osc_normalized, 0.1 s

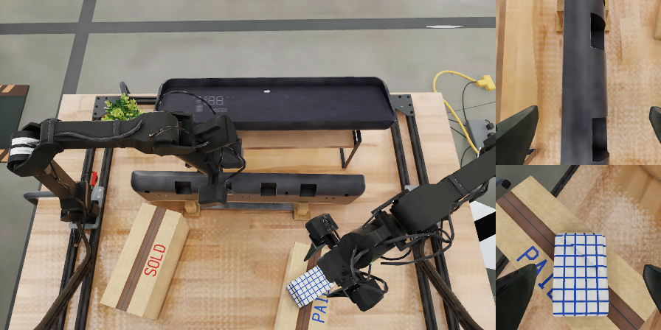R -195 -130 223, -29 53 -80, 86 51 2, 77. L 37 57 192, 0 -48 -88, -100 2 -1, 81. Camera -305 13 1015, 41 0 -91, 0 -100 0

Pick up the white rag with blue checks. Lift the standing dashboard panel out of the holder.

[0.004, 0.000, 0.001, -0.002, -0.002, -0.005, -0.87, 0.011, -0.025, -0.024, 0.032, 0.002, 0.001, -1.00]
